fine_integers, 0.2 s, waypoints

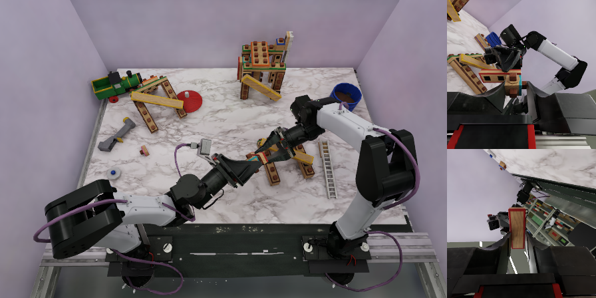R 231 -68 191, -30 87 -39, -71 -47 -52, 31. L 196 -38 218, 66 -73 17, -47 -22 85, 43. Camera -107 49 848, 48 -1 -88, -1 -100 0
23050,-6846,19127,-19643,6556,8293,3111,19601,-3782,21763,14707,1520,10332,4271

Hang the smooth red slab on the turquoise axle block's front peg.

21745,-6040,19372,-19667,6448,8872,0,20126,-4822,22303,14557,1621,10746,0
